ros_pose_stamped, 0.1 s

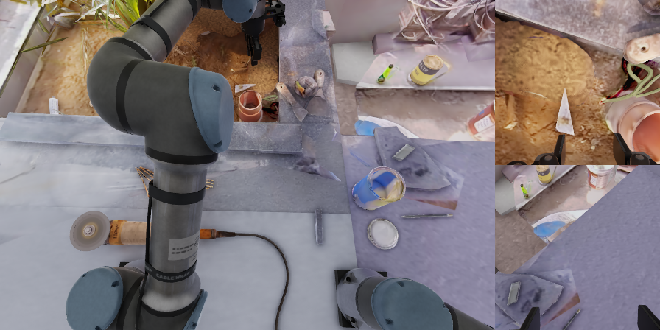R 223 -611 432, 35 -33 -88, -70 -71 -2, 88. L 756 17 99, -6 -1 -100, -96 -28 6, 47. Camera 76 2 767, 37 3 -93, 4 -100 -1
right_pose: {position: {x: 0.2233, y: -0.6111, z: 0.4322}, orientation: {x: 0.895, y: -0.369, z: 0.234, w: 0.087}}
right_gripper: {position: 0.0875}
left_pose: {position: {x: 0.7562, y: 0.0174, z: 0.0989}, orientation: {x: 0.801, y: -0.599, z: -0.021, w: 0.020}}
left_gripper: {position: 0.0475}

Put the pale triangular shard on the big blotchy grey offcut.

right_pose: {position: {x: 0.2233, y: -0.6111, z: 0.4321}, orientation: {x: 0.895, y: -0.369, z: 0.234, w: 0.087}}
right_gripper: {position: 0.0876}
left_pose: {position: {x: 0.7774, y: 0.0579, z: 0.0300}, orientation: {x: 0.793, y: -0.608, z: -0.025, w: 0.018}}
left_gripper: {position: 0.0476}
